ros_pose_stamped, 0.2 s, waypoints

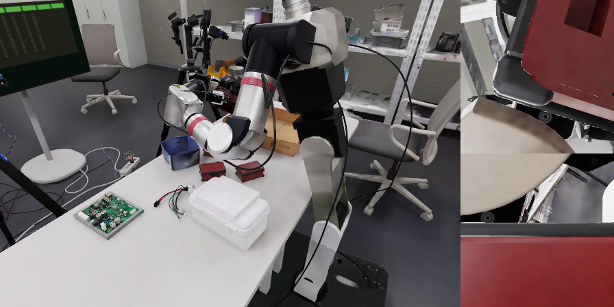R 255 34 328, -40 92 -1, 48 20 -86, 73. L 331 86 388, 27 -96 -7, 15 11 -98, 45. Camera -332 924 745, 46 -71 -53, -84 -54 0
right_pose: {position: {x: 0.2554, y: 0.0336, z: 0.3281}, orientation: {x: -0.632, y: -0.328, z: -0.045, w: 0.701}}
right_gripper: {position: 0.0730}
left_pose: {position: {x: 0.3308, y: 0.0858, z: 0.3876}, orientation: {x: -0.036, y: 0.729, z: -0.666, w: 0.155}}
left_gripper: {position: 0.0453}

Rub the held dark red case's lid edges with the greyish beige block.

right_pose: {position: {x: 0.2555, y: 0.0336, z: 0.3280}, orientation: {x: -0.632, y: -0.328, z: -0.044, w: 0.701}}
right_gripper: {position: 0.0321}
left_pose: {position: {x: 0.3286, y: 0.0856, z: 0.3874}, orientation: {x: -0.035, y: 0.728, z: -0.667, w: 0.155}}
left_gripper: {position: 0.0000}
